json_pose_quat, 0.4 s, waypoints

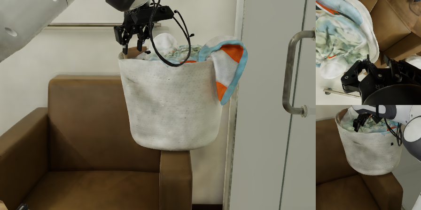R 635 481 288, 13 36 -92, -99 6 -12, 53. Camera -17 -487 441, 59 75 -29, 79 -62 0
{"arm": {"position": [0.635, 0.481, 0.288], "rotation": [0.176, -0.679, 0.707, 0.087], "gripper": 0.053}}

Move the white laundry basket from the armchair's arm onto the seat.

{"arm": {"position": [0.633, 0.506, 0.222], "rotation": [0.201, -0.675, 0.700, 0.116], "gripper": 0.050}}
